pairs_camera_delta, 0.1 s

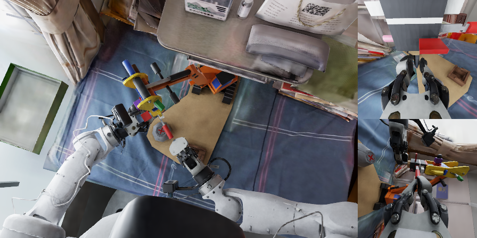R -10 69 988, -64 -76 13, -16 -3 -99, 0. L -79 -30 1079, 85 -52 4, 52 84 -15, 13. Camera 1192, 0 -16 -99

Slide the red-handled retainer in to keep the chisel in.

R: position x=-3 y=-6 z=+0 rotation rx=+0.0 ry=-0.1 rz=-0.1 | L: position x=+1 y=-1 z=-2 rotation rx=+0.3 ry=+0.3 rz=-0.1 grip=-13
